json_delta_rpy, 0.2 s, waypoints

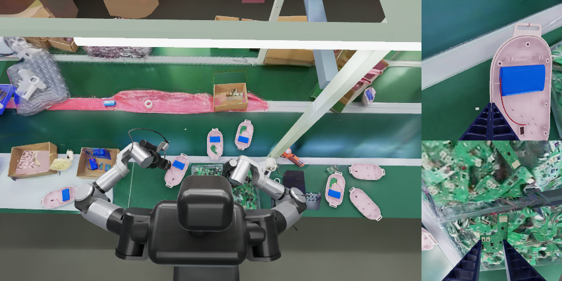R 252 -101 87, 4 18 -98, -99 16 -2, 30. L 323 195 74, 8 -34 -94, -37 -88 29, 3. Camera 5 -35 1334, 36 0 -93, 1 -100 1

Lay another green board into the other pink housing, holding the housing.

{"right": {"position": {"x": 47.5, "y": 34.6, "z": 0.7}, "rotation": {"roll": 0.5, "pitch": 0.1, "yaw": -8.5}, "grip": 0.24}, "left": {"position": {"x": 57.6, "y": -31.6, "z": 2.0}, "rotation": {"roll": -1.2, "pitch": -2.4, "yaw": 16.2}, "grip": 0.00}}
